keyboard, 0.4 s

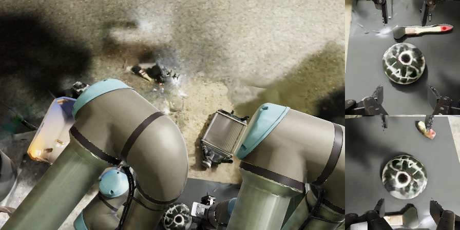R 86 1114 145, -33 94 7, 21 0 98, 73. L -57 1102 176, 35 93 -8, -21 0 -98, 72. Camera 1219, 0 89 45, 100 0 0

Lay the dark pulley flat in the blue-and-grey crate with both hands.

R> x1 L> d3 f6 s1
